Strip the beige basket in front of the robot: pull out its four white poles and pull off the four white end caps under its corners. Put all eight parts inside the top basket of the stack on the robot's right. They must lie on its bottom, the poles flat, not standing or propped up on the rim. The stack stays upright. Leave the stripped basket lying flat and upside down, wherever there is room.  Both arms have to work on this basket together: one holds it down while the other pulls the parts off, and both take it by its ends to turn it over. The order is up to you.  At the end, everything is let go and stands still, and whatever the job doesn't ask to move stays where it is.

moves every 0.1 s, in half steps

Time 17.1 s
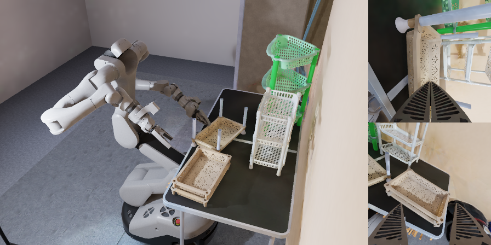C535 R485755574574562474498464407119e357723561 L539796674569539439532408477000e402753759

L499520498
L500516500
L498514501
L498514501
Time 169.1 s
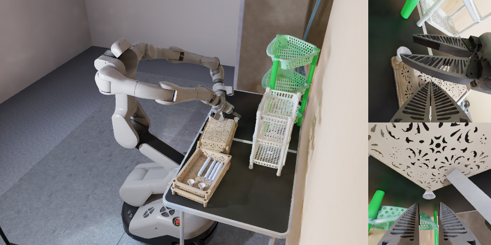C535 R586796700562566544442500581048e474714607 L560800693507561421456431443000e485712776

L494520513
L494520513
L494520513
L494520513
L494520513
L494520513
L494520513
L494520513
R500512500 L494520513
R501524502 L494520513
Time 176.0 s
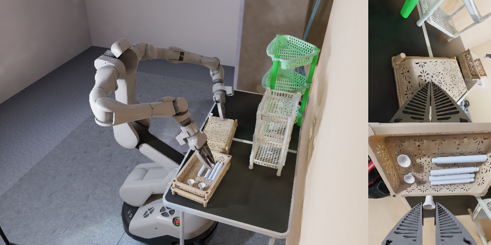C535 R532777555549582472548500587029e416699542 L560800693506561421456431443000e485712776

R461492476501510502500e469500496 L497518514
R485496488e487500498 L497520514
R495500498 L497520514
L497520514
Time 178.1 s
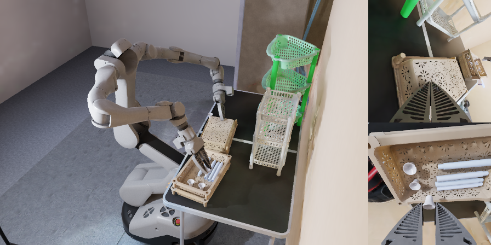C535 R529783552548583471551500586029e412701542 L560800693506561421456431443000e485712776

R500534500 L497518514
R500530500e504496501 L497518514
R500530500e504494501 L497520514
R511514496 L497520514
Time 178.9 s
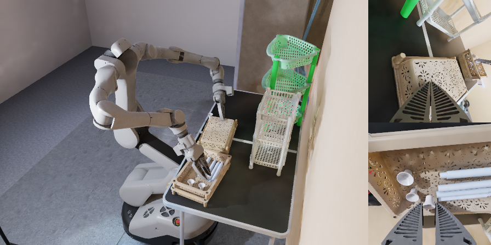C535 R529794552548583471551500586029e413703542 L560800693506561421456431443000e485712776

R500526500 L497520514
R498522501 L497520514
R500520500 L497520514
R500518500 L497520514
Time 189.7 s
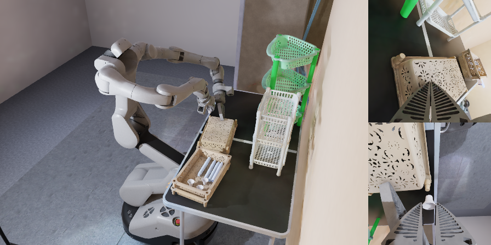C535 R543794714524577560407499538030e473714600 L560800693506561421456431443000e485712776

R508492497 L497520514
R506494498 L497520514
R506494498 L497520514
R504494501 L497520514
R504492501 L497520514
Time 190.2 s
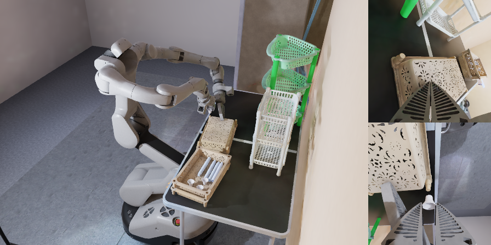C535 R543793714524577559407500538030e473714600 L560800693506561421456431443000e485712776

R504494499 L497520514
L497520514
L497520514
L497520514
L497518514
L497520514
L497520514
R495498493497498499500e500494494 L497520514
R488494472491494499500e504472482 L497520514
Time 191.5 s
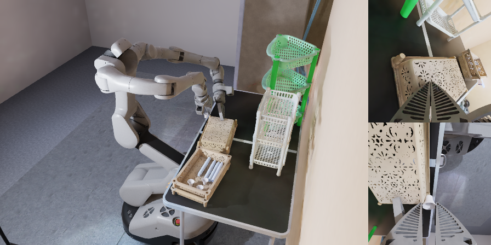C535 R534791692517588545404504528030e474695590 L560800693506561421456431443000e485712776

R456460327462492505500e483360449 L497520514
R452452322462496507500e470360453 L497520514
R451448331467502508500e462372459 L497520514
R455448354472506506500e458390466 L497520514
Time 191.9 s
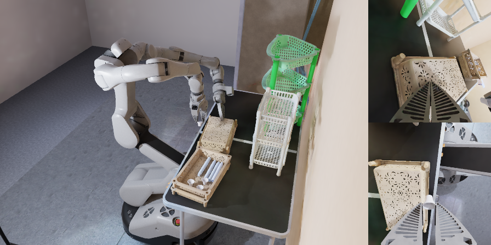C535 R523784659510597523403504525029e470671582 L560800693506561421456431443000e485712776

R463456388481506505500e461414476 L497520514
R475470432489504504500e474448486 L497520514
R490484472e487478494 L497520514
R497496492 L497520514
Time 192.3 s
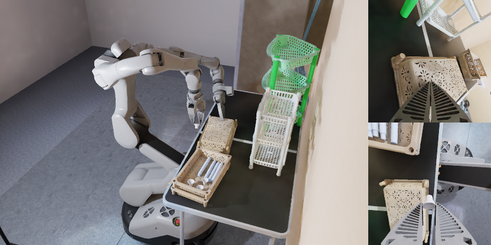C535 R519779647509598516404504527029e465661579 L560800693506561421456431443000e485712776

R497502497 L497520514
R497502497 L497520514
R497502497 L497520514
R499502496 L497520514
L497520514
L497520514
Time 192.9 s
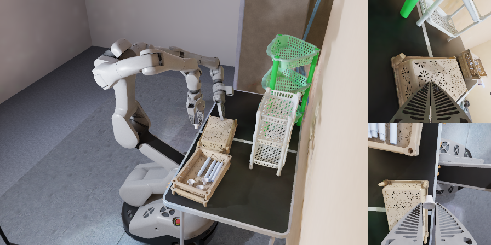C535 R518779647508598516404503527029e465661579 L560800693506561421456431443000e485712776

L497520514
L497520514
L497520514
L497520514
L497520514
L497520514
R508498486501502497500e495500491 L497520514
R528496447502510495500e480498469 L497520514
R550492399504522492500e460498442 L497520514
R563486351507532489500e439502420 L497520514
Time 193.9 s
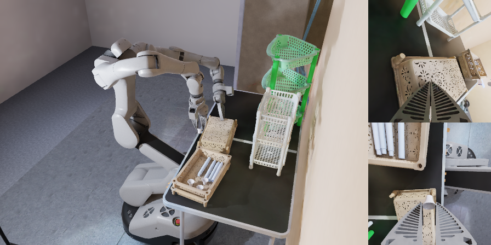C535 R523779636511598515406505534029e461661573 L560800693506561421456431443000e485712776

R560486314510540488500e416508403 L497520514
R542492295512544487500e395516398 L497520514
R516500292515546488500e380528403 L497520514
R488512304519546489500e370538413 L497520514
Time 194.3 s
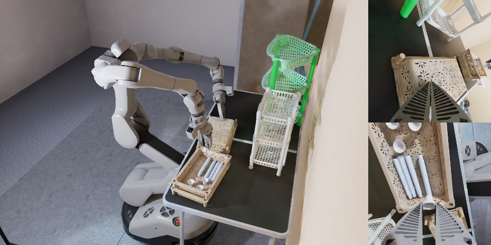C535 R529780590524596517423508564029e439665553 L560800693506561421456431443000e485712776

R466524331522542490500e370548428 L497520514
R456532367520536491500e379552448 L497520514
R452534405518530491500e396550466 L497520514
R460530438517522494500e420542480 L497520514
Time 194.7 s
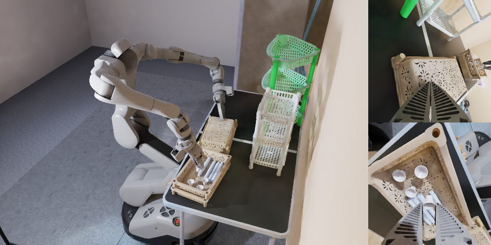C535 R520788566531593520439503579029e418673543 L560800693506561421456431443000e485712776

R479516471511512496500e452528490 L497520514
R497504491505506496500e480512497 L497520514
L497520514
R506496504 L497520514
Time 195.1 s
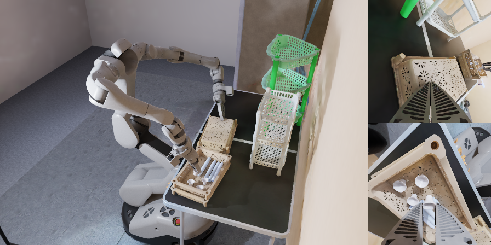C535 R516790561534591523444500583029e412677542 L560800693506561421456431443000e485712776

R504496505 L497520514
R504496505 L497520514
R503498503 L497520514
L497520514
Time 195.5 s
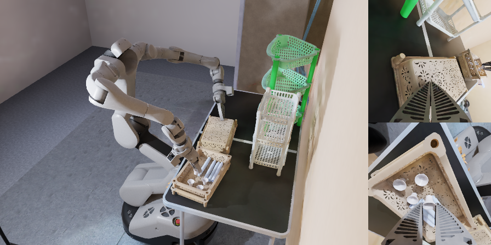C535 R517790562535591523444500583029e412677542 L560800693506561421456431443000e485712776

L497520514
L497520514
L497520514
L497520514
L497520514
L497520514
L497520514
R500512500 L497512510
R500524500 L497504503
R498532501 L497498499
R497534499 L496492495
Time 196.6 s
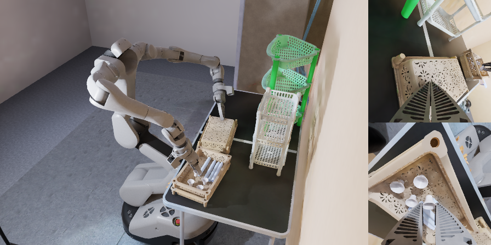C535 R517793562535591523444500583029e413678542 L560799693507563423456432441000e485712776

R500522500 L496494495
R500518500 L495492498
R502518499 L497486497
R500518500 L497480497
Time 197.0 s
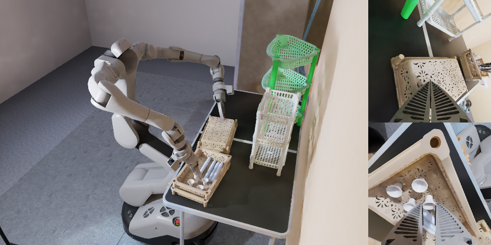C535 R517797562535591523444500583029e414679542 L560798693507564423456433440000e485711777

R500516500 L495476498
R501510497500500500514 L495484498
R501504497500500500514 L495494498
R502500499498498501510 L495500498
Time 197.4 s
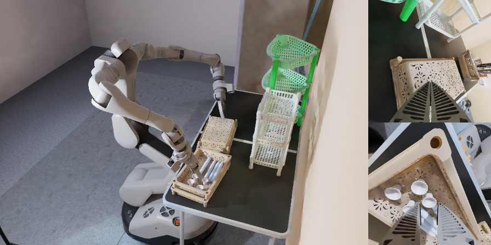C535 R517799562535591523444500583041e414680542 L560795693507564423456433440000e484710777

L495500498
L495500498
L495500498
L495500498
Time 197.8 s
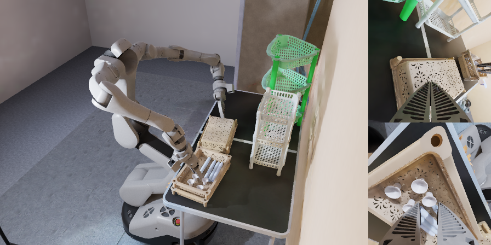C535 R517798562535591523444500583041e415680542 L560795693507564423456433440000e484710777

R497490499 L497490499
R497478499 L497482499
R499468498 L502476499
R499466498 L503476501
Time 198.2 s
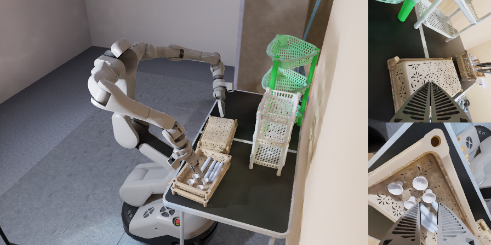C535 R517795562534591523443500582041e414678542 L560792692506564423457432441000e484709778

R499468498 L503476501
R499468498 L503476501
R499468498 L500476500
R499474498 L500480500
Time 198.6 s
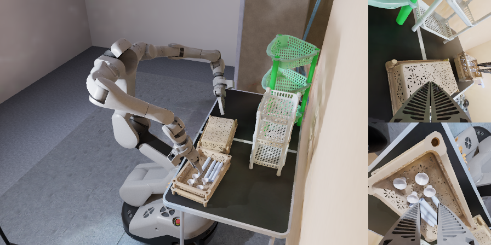C535 R518789562534591523443501582041e413676542 L560787692506564423456432441000e484707778

R498484501 L501490502e501484502
R496492501 Le503486501
R496492501 L510494503
R498488501 L506494500
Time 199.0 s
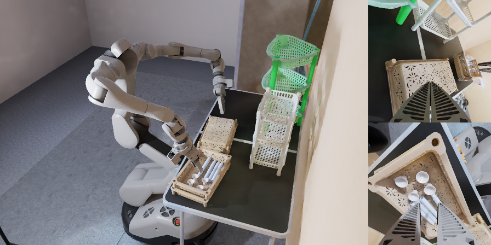C535 R518787562535591523443501582041e412676542 L559787693506564423457432440000e484705778

R498486501 L504496499
R498486501e493504498 L504496499
R496488501e493504498 L504496501
R496492501 L503496501
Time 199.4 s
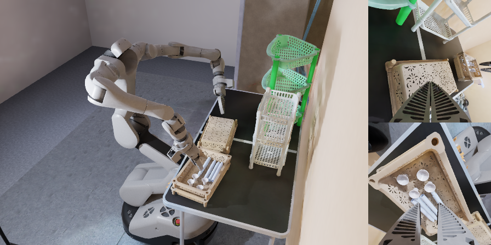C535 R518784562535591523443501582041e412676542 L560787693506564423457432440000e484705778

R496494499
R497492499 L500496500498500501540
R497492499 L501496497498500501540
R497492499 L503498501500500500537
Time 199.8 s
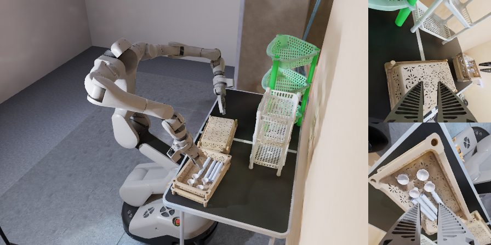C535 R518783562535591523443501582041e411675542 L560785692506563423457432441037e484705778

R498494501 L499500503502500499514
R498488501500502500508 L499496503502500499507
R498480501500502500508 L498488501
R498482501500500500505 L497492499
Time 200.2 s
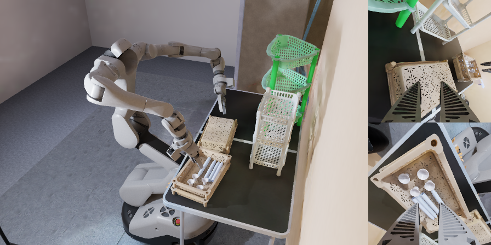C535 R517781562535591523444501583048e411674542 L560785693507564423456433440047e484704779

R498492501 L496496499
L496498499
hold
hold
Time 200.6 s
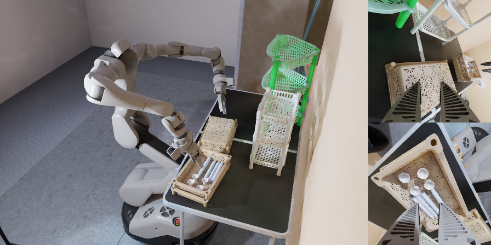C535 R517780562535591523444501583048e411674542 L560784693507564423456433440047e484704779

hold
hold
hold
hold
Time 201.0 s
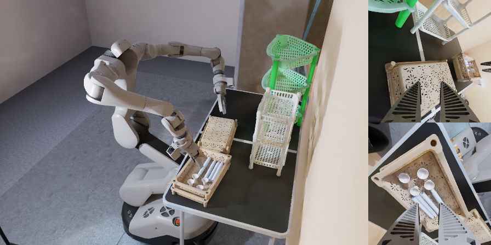C535 R517780562535591523444501583048e411674542 L560784693506564423456433440047e484704779

hold
hold
hold
hold
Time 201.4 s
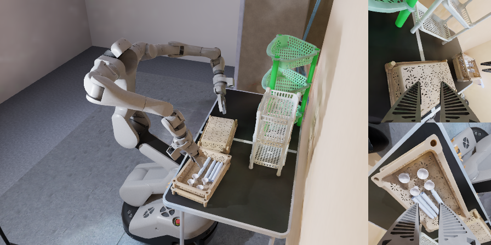C535 R517780562535591523444501583048e411674542 L560784693506564423456433440047e484704779

hold
hold
hold
hold
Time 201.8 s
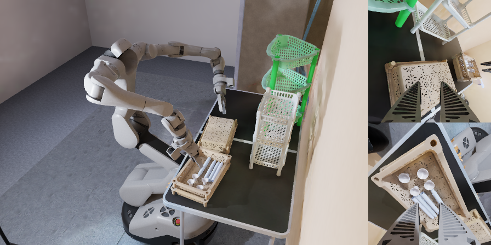C535 R517780562535591523444501583048e411674542 L560784693506564423456433440047e484704779

done
